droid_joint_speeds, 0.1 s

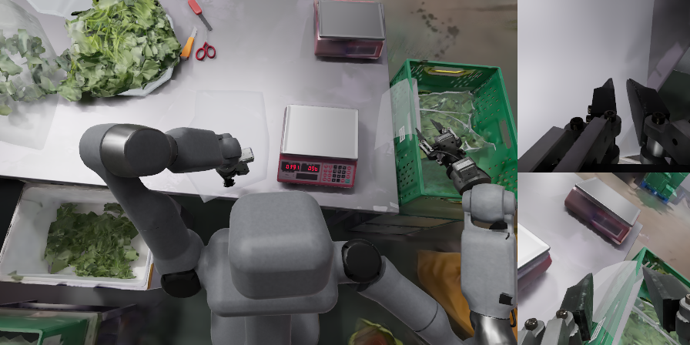R joints -151 43 136 122 54 -18 -33, 389 -499 308, 92 8 -39, 31 -76 57, 44. L joints 94 82 -56 -124 -111 33 15, 309 137 29, -3 7 -100, -96 -28 1, 13. Camera -13 37 1075, 33 -2 -94, -4 -100 1

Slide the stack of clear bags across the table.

[0.00, 0.00, 0.00, 0.00, 0.00, 0.00, 0.00, 0.49, 0.17, 0.02, 0.04, 0.39, 0.31, -0.03, 0.29, 0.55]
